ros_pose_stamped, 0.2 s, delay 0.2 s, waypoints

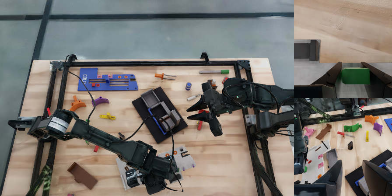R 1 -135 252, -9 89 -44, 99 2 -16, 24. L -190 -13 79, -18 -26 -95, -28 94 -21, 22. Camera -310 11 1041, 43 1 -90, 0 -100 -1
right_pose: {position: {x: 0.0013, y: -0.1345, z: 0.2523}, orientation: {x: -0.622, y: -0.577, z: -0.319, w: 0.421}}
right_gripper: {position: 0.0245}
left_pose: {position: {x: -0.1904, y: -0.0134, z: 0.0792}, orientation: {x: 0.131, y: -0.978, z: 0.120, w: 0.110}}
left_gripper: {position: 0.0219}

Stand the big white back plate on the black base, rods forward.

right_pose: {position: {x: 0.0054, y: -0.1168, z: 0.2528}, orientation: {x: -0.655, y: -0.579, z: -0.275, w: 0.400}}
right_gripper: {position: 0.0240}
left_pose: {position: {x: -0.1668, y: -0.0093, z: 0.0880}, orientation: {x: 0.113, y: -0.982, z: 0.142, w: 0.055}}
left_gripper: {position: 0.0005}
